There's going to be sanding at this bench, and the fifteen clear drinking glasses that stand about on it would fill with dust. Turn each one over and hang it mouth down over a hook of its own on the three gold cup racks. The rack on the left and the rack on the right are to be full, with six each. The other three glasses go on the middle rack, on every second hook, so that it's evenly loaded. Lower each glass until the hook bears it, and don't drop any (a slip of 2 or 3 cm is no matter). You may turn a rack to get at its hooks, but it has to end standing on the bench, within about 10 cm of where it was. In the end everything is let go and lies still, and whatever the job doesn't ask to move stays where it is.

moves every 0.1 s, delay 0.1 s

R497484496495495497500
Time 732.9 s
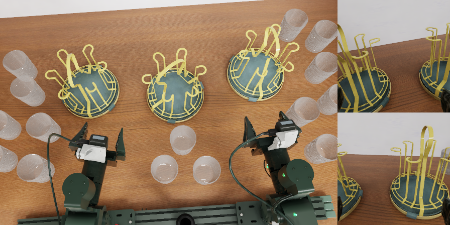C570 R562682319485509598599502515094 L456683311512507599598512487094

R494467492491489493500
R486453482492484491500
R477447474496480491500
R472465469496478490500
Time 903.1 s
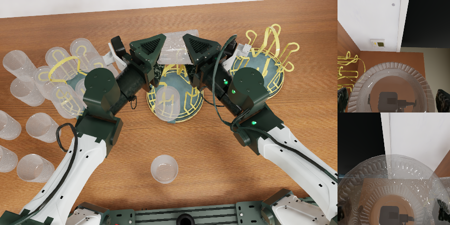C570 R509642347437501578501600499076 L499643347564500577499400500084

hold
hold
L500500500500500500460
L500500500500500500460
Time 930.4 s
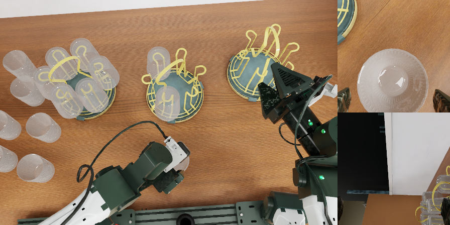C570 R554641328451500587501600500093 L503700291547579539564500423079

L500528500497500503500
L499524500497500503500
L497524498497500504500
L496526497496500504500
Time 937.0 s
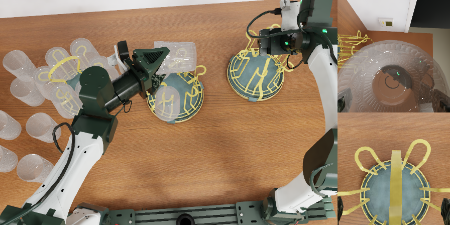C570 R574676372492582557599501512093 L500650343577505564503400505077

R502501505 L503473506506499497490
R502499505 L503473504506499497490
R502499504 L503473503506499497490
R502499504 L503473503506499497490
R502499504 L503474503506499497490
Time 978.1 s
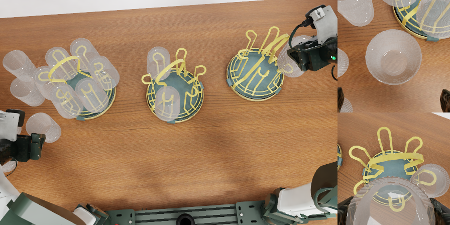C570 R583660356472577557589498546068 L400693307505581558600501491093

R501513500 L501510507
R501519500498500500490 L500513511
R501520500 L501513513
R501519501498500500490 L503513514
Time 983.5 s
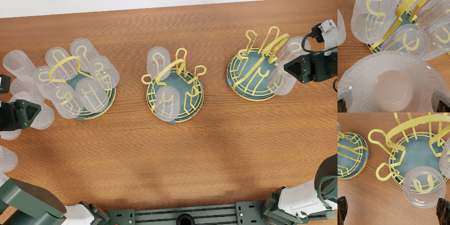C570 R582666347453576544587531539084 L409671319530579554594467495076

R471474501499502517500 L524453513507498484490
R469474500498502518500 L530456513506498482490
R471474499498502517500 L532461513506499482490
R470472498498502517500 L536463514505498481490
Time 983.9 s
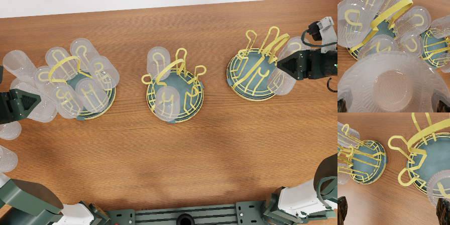C570 R575663346443571541582546535084 L415660320540573555588453498076

R469471497498503518500 L539465514505498479490
R470472496499502517500 L539468512504498480490
R469472494499502518500 L542468511505498479490
R468474492498502519500 L546468509505497479490
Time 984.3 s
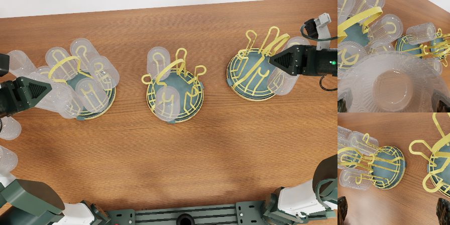C570 R568659346434563540575559530084 L425654324552564556578438499076

R470478492497502518500 L545470507505498480490
R470478492496502518500 L548470504504498478490
R469478492495502519500 L550472504503498477490
R470479491495501518500 L547475502502498477490
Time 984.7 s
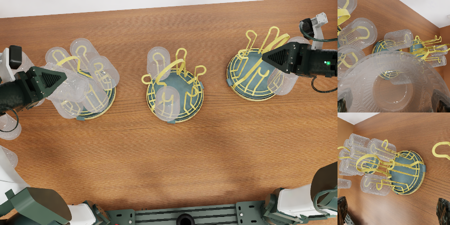C570 R561655345427554541566570526084 L437651329560554559568427498076

R470478490495501519500 L549475500500498476490
R470478490495502519500 L550476500500498475490
R470479489494501519500 L550478498498499475490
R470479488492501519500 L551480495495500473490
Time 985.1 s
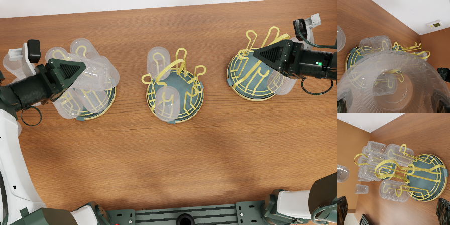C570 R553651344420542542554581522084 L452648334567539563554416495076

R470480488491501519500 L550483496494500473490
R470482487490501519500 L550485495492500473490
R470482486488500519500 L549488494489500474490
R470483487487500519500 L547490496489499475490
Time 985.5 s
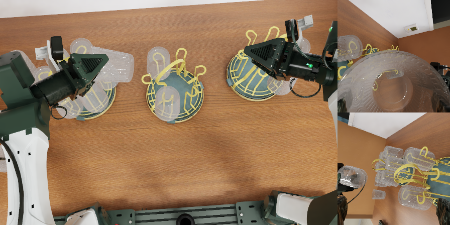C570 R545647343415530543542589520084 L467645337575521563535407491076

R470484488487500519500 L545492500489498477490
R477489488487500515500 L529494500489496483490
R477491489485500515500 L526494504490495485490
R475490492488501515500 L529491509495494486490
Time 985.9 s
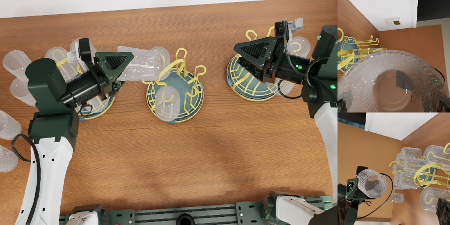C570 R538644342412520543530594517084 L480645337579513560518402496076

R470489492487501516500 L537490511497495485490
R479492493487502513500 L524497511494494488490
R478494499486503513500 L522501516493493490490
R475494504488504513500 L524497521496492492490
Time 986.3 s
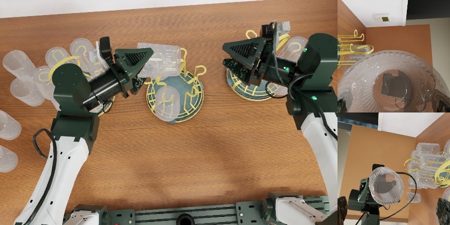C570 R530641341409509541515598512084 L492644340580504560506400499076

R470495506488503514500 L531494521498494493490
R478499507488504511500 L522492518499494495490
R480505513488504508500 L508484514502493496490
R480507515491504505500 L499475510506493497490
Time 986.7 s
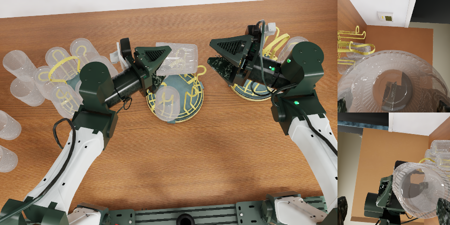C570 R522638341408502540506600508084 L502650343580505560502400506076

R480506515494503504500 L497472507507494497490
R483502513496503503500 L499473506507496498490
R486499511498503502500 L499473504507497498490
R487496509499503502500 L500473504507497498490
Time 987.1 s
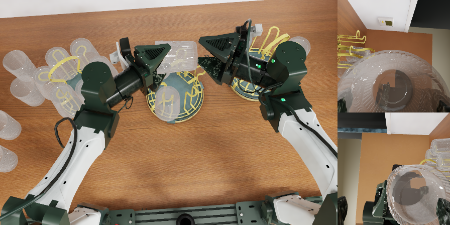C570 R517642344409502542503600501084 L501649345577505563501400506076

R486494507 L501477501506499498490
R485493506 L502484499505500499490
R484493505 L502489497503501499490
R487489507 L499496498
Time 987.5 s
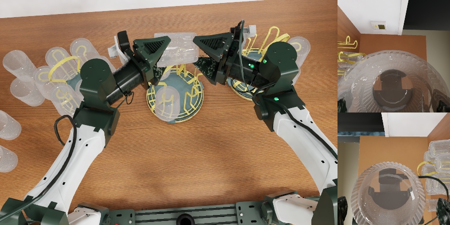C570 R513644345410503543503600498084 L501644346576501565500400501076

R490486507503501503500 L498498498
R492485506503501503500 L498498498
R495486505502501502500 L498498498
R496487504 L499498498
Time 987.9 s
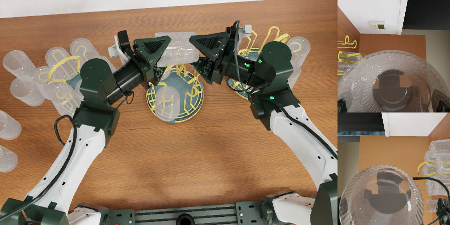C570 R512644346410503543502600499084 L501644346576500565500400501076

R496486504
R496487504
R496489503
R498494502 L499503501
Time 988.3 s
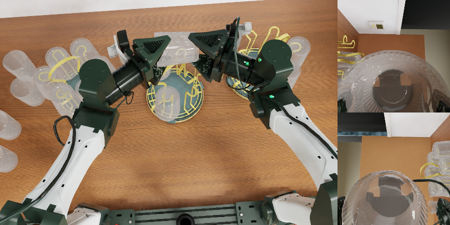C570 R511642347410501543501600500084 L501642346576499565499400500076

R499498501 L500504501
L500503500
L500504501
L500504501
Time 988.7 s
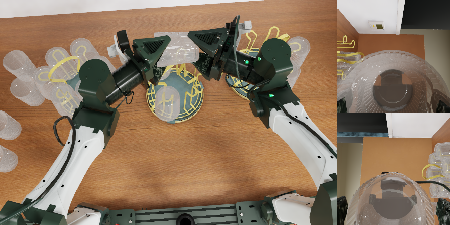C570 R511641347410501544501600500084 L501642345576499564499400499076

L500503500
L500504501
L500504501
L500504501
L501504501
L500504501
L500503501
L500503501
L500503501
L500503501
L500503501
L500503500
L500503501
L500503500
R500499500500500500460 L500503500
R500500500500500500460 L500502500
R500499500500500500460
R500499500500500500460
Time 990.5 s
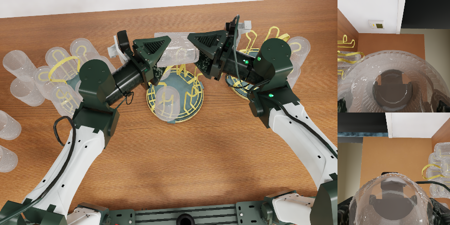C570 R511641347410501544501600500066 L501642345577499564499400500076

R500499500500500500460
hold
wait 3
L500501501500500500518
L500501501500500500518
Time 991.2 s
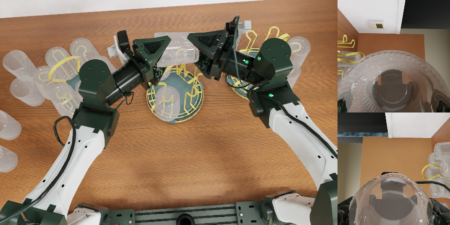C570 R511641347410501544501600500067 L501642345577499564499400500077

L501502500500500500516
R500497500 L501502500
R500497500 L500502501
R500497499 L499502501
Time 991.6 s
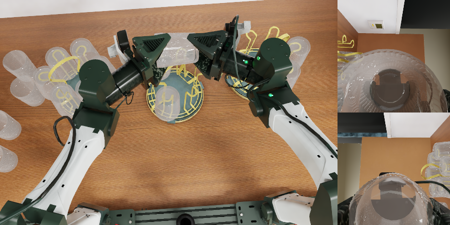C570 R510642347410502544501600499067 L501642345577499564499400499093

R512497498 L487503496
R524498497 L474504491
R525499497502498495490 L463506485498499504500
R522499496503498490490 L462501478499499507500
R516493494507496488490 L464502475500499509500
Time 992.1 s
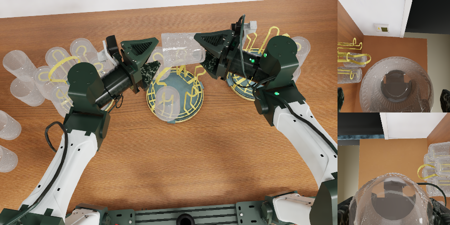C570 R516646349411509544506599491067 L491647343574506567502400507093

R511482494514495488490 L466502474502499511500
R511479495516495487490 L466505475501499513500
R510482496515495486490 L466505475502499514500
R508484497515496490490 L477499482505500511500
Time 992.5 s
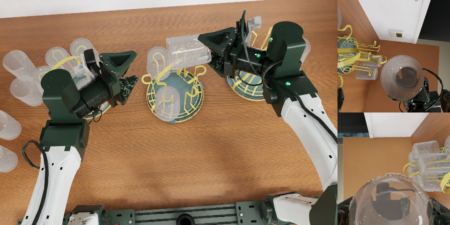C570 R519645349411521541520598494067 L478653336570520569511402518093

R507486500515495490490 L477495482506500513500
R507492501511495488490 L473498480503499514500
R508495504510496487490 L466496480504498516500
R507497507511496486490 L465490481507498519500
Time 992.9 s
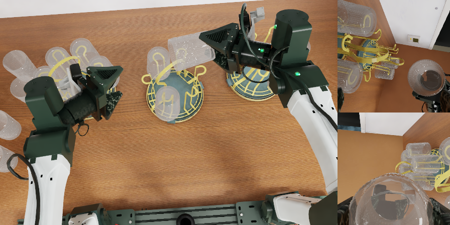C570 R519642348412527539530595501067 L470658331565532569518405526093

R507499509511496485490 L465491481507499520500
R507499510510497485490 L468491484507500520500
R507500511511497484490 L467493485507499521500
R506500510511496484490 L466496485505499522500
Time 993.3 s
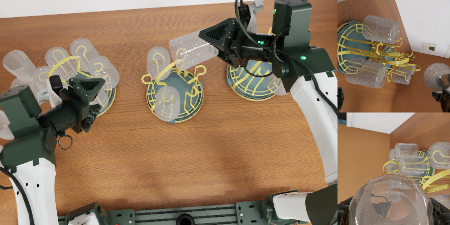C570 R521642351417540538546589507067 L457661323555546570531411534093

R504501509510496485490 L467499486504498521500
R504503509509496485490 L465500487503498523500
R503504508508496484490 L462503486500497523500
R501504506507496486490 L465503487500497522500
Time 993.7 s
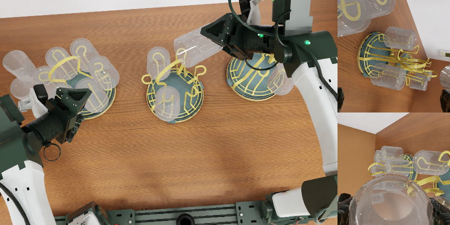C570 R523643353422550539558581512067 L448664318546555570541417538093

R501505506508495485490 L463505487498497522500
R501506505507495484490 L461507485496496522500
R501506505506496486490 L464506486496497521500
R501507505506496485490 L463507485496497521500
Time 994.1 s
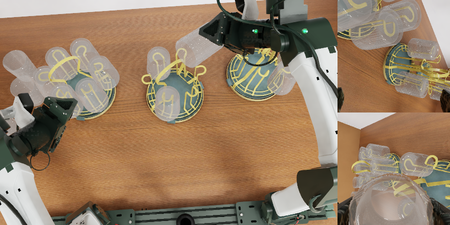C570 R523644355430560539569570518067 L437667313531566569552428545093

R502509504505496484490 L461508483494496521500
R502509504505496485490 L464507484494496519500
R502509504505496485490 L463508483494496520500
R503510504505496484490 L461508481493496520500
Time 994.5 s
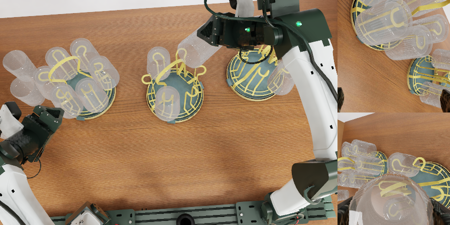C570 R523646356440570540580556523067 L425672307514575565561442554093

R502509503505497485490 L463509482493496519500
R502510503504497485490 L463511481492496518500
R503511502504497484490 L461514480491495518500
R503511503504497485490 L463517479490495517500
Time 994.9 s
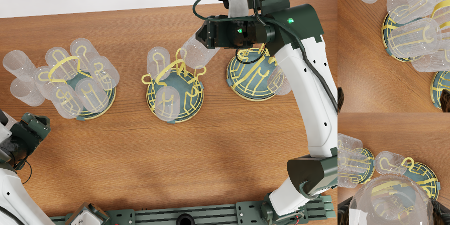C570 R523648356449575541586543527067 L414674303499579561566454560093

R504511502503497485490 L463519478490495516500
R505511502503498484490 L462519477490495516500
R504511502503498484490 L460520476489495516500
R504512502504498484490 L461521476489495515500
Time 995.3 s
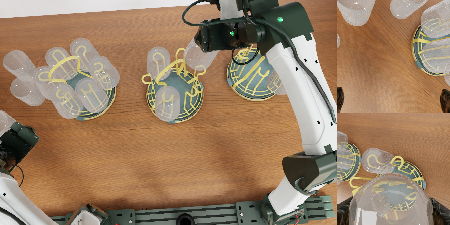C570 R523651356461581543591527531067 L400680297479582554567472568093

R505512502503498484490 L461521476489495514500
R506513502503498484490 L464520476490496512500
R506511503502498487490 L474516480491497509500
R507512502502499489490 L479515484492498508500
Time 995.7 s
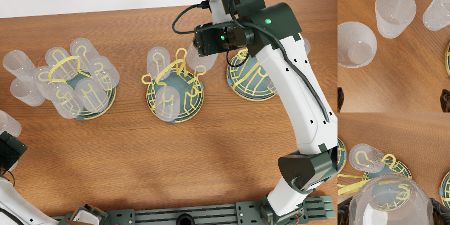C570 R523653357471584545593514534067 L388686291466582546566486574093

R506513502501499490490 L481514488493498507500
R505514500500499491490 L482514488494498505500
R504516500500499492490 L485513489494498504500
R505517500499500493490 L487510490495499504500
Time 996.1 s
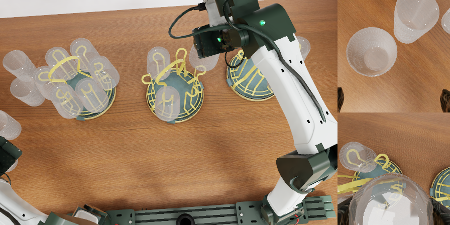C570 R523654357476585547593507535067 L383689289460581543565492575093

R505518499498500493490 L490509492496499503500
R505517498498500494490 L491508492496499503500
R505518498498499494490 L492508492496499502500
R505518497497499494490 L492507492496499502500
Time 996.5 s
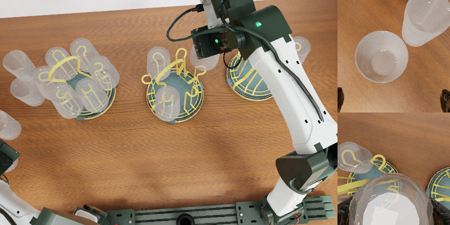C570 R524655358479585549594503535067 L380691288458581541565495576093

R505516497498499494490 L492507492496499503500
R504514497498499495490 L495506493497499502500
R504514497497500496490 L497504494497499501500
R504513497497500497490 L498503495
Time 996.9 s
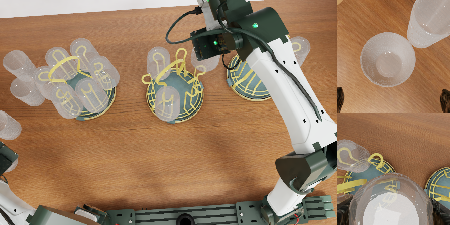C570 R524657358481585549593501536067 L378693287456580540564497577093

R504512497497500497490 L498502495
R504513497497500497490 L498501495
R503510497498500497490 L498501495
R502506498 L499501496
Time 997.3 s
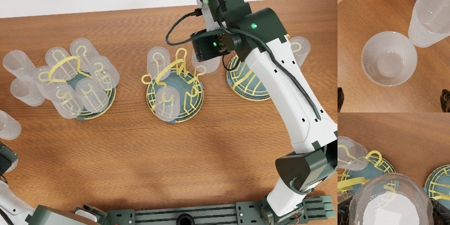C570 R524659357482586547593500536067 L378693287456581539564498577093

R501502499 L500501498
hold
hold
R500498500
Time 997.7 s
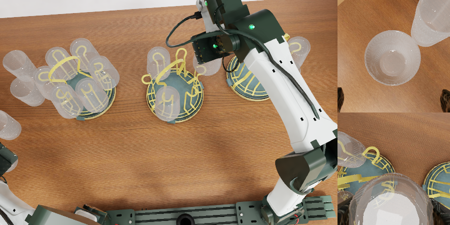C570 R525660357484587546593498536067 L377693286455581538564500577093

R500498500
R500498500
R498505498 L497505503
R497512496500499501490 L494509505
R497516493 L493514506
R498512493 L494516507
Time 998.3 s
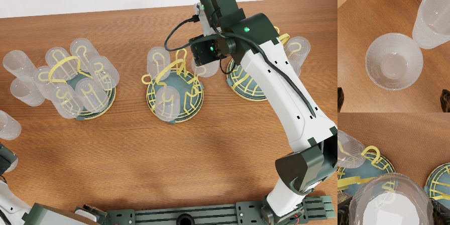C570 R524665358484588546593498536067 L376695287454580538564500577093

R497506494502500503490 L494516507
R498506495502501502490 L494516507
R497511495 L495516508
R497517496501501500490 L495516509
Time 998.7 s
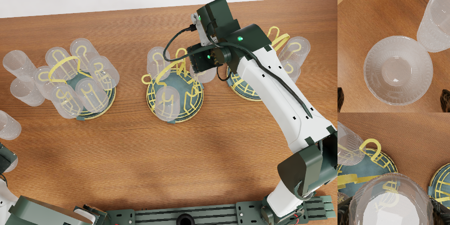C570 R523672357483588545593498538067 L373700288454581537563500577093

R498521497 L495516510
R499522498502502499490 L495516511
R501520499502502499490 L496515510
R503516498501503499490 L497513509
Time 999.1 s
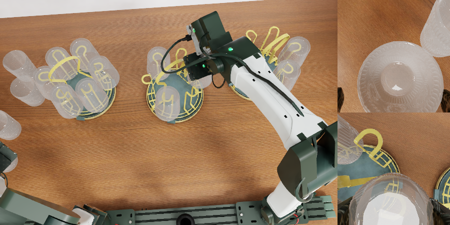C570 R521682357484588546592496539067 L370705290454581537564501577093

R504511499 L498511508
R503504500 L500507507
R503503500 L501506506
R503503500 L500506507
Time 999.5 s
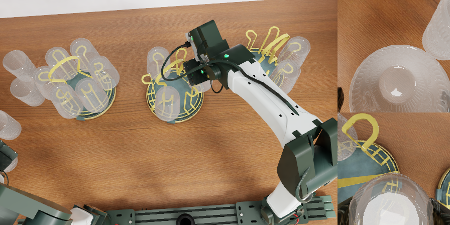C570 R522688356486588546592495538067 L368708291454581537564501577093

R503504500501502501490 L500506507
R503504500 L501507507
R504504501 L500506506
R504504500 L500506506
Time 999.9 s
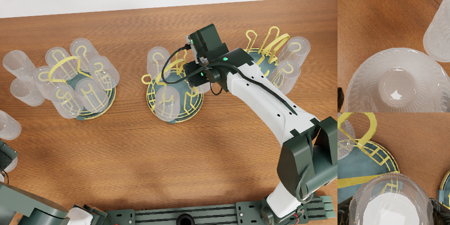C570 R522690356486587547592494538067 L368709292454581537564501577093

R505505499 L501505506
R505505498 L502504506
R505505497 L502502506
R505505497 L502502505
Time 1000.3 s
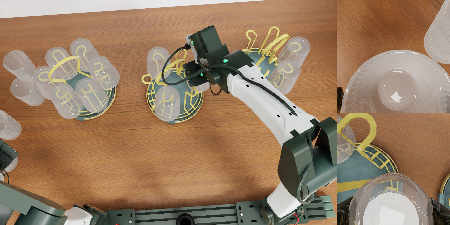C570 R521690357485586549592495538067 L367710292454581537564501577093

R505505497 L502502505
R505505497 L502502505
R505505497 L501501504
R504504497 L500500502
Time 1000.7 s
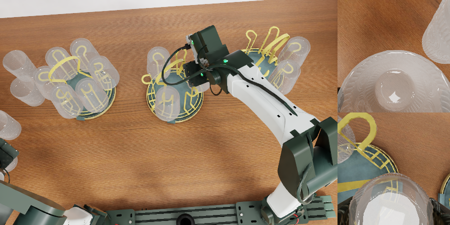C570 R521690357485586549592495538067 L368711293455581537564500577093

R503504497
R502504497
R502504497
R502504498
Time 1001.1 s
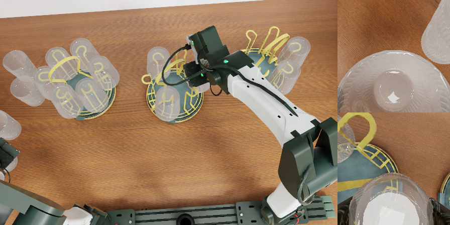C570 R522690357485586549593495537067 L368711293455581537563500577093

R502504498
R502504498
R502504498499500499527 L500499501500500500460
R501504499499500499527 L499499501500500501460
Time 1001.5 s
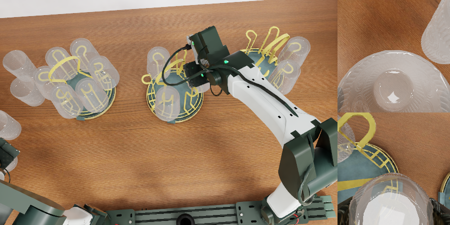C570 R522691357485586549593495537070 L368711293455581537563500577077

R501503499499500499522 L499499500500500500460
R498496505 L499499500500500500460
R498495505 L500499500500500500460
R498495505
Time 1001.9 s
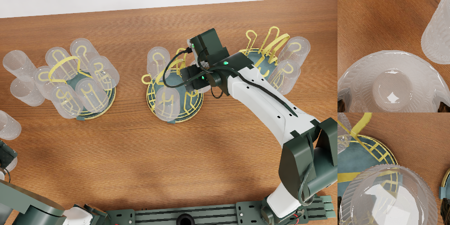C570 R523692355487588546593495537092 L368711293455581537563500577077

R498482503 L500484500
R498468500503499501500 L501470499
R498455498504499505500 L506449502502501499490
R498446496504500508500 L508429507505502500490
R497448496504500512500 L509424516510503502490
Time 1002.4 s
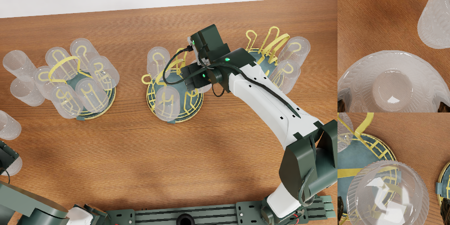C570 R524687353488589544593494537092 L374705291465588532563496577077

R495453499504501516500 L514431522513504502490
R495462498502501518500 L525446522512505498490
R495472496500501514500 L521462517510504497490
R494472496500500515500 L522463518511504497490
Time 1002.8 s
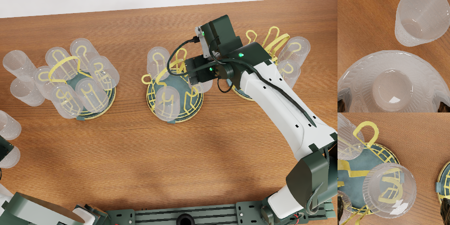C570 R524679353480587546594504534092 L379692295470587538565490575077

R493470497501500516500 L527461519512505496490
R494466497501501518500 L535458522513506494490
R494468497501500515500 L526461520513505497490
R493468497501500516500 L527463520514505495490
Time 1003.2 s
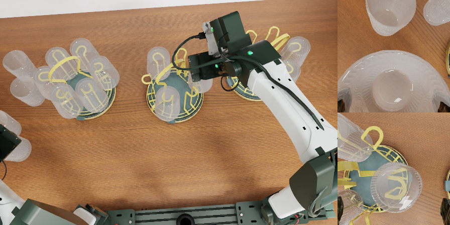C570 R524675352471585544594515532092 L388687299480588543567480572077

R493469497501500516500 L532465519513505492490
R494468496501500518500 L539463521514506490490
R494470497502500515500 L528465519514505494490
R494470496502500516500 L530465518514505493490
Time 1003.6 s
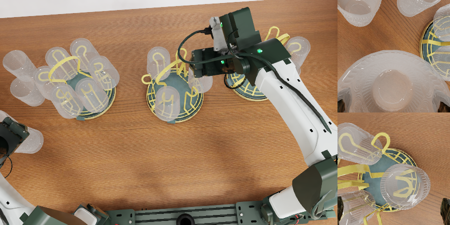C570 R524671352462582543592527529092 L398682303491587549567469567077

R494471496501500517500 L535466518514505490490
R495471496500500518500 L541465520515506488490
R495472494500500518500 L543462521516507488490
R495472493500500519500 L544462521516507486490
